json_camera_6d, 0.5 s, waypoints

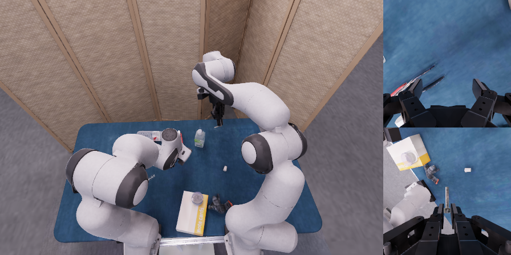R 141 -28 1048, 17 92 35, 47 -39 79, 11. L -81 181 1195, 4 46 89, -54 76 -37, 75. Camera 1205, -1 -56 -83
{"right": {"position": [0.141, -0.028, 1.048], "rotation": [-0.865, -0.034, 0.501, 0.473, -0.389, 0.790], "gripper": 0.011}, "left": {"position": [-0.081, 0.181, 1.195], "rotation": [0.843, 0.461, -0.278, -0.537, 0.759, -0.368], "gripper": 0.075}}

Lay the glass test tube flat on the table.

{"right": {"position": [0.141, -0.028, 1.048], "rotation": [-0.864, -0.036, 0.502, 0.475, -0.389, 0.789], "gripper": 0.000}, "left": {"position": [-0.168, 0.199, 1.216], "rotation": [0.993, -0.024, -0.118, -0.026, 0.915, -0.402], "gripper": 0.048}}
